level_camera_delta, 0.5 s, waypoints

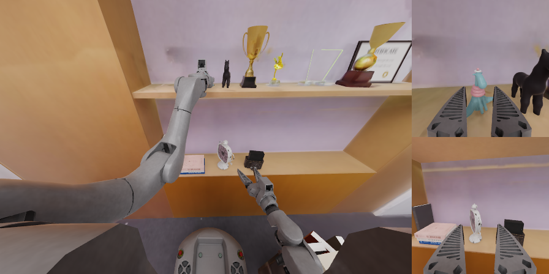R 245 564 478, -13 13 98, 99 0 13, 90. L 2 99 821, 11 6 99, 99 -1 -11, 75. Base. Camera 859, 0 55 83, 100 1 0

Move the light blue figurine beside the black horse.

R500500500500500500499 L498497505500500501483 B500500500
